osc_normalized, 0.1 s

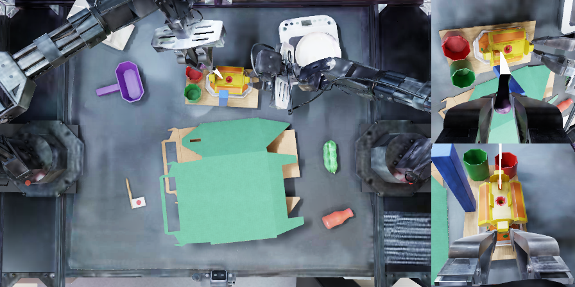R 200 -84 67, 10 70 -70, 99 -13 0, 14. L 205 31 169, -30 -35 -89, -6 -92 38, 13. Camera 2 4 852, 4 1 -100, 0 -100 -1

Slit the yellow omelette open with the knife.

[0.000, 0.000, 0.000, 0.000, 0.000, 0.000, 0.76, -0.001, 0.000, 0.017, 0.000, 0.000, 0.000, 1.00]
